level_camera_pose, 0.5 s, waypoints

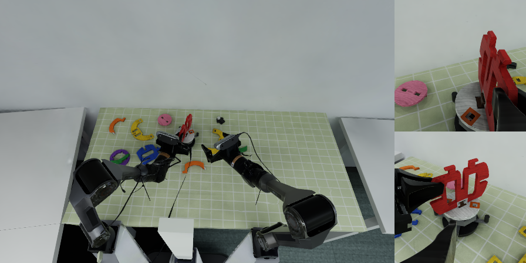R 87 771 465, -52 34 79, 83 -1 55, 98. L -57 805 512, 36 25 90, 93 1 -37, 8. Camera 944, 2 83 55, 100 -2 0
R522693366448534579583499555098 L486701378536525590593501463008

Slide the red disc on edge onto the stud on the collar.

R522693366448533579583499555098 L485701378535526590593501463000
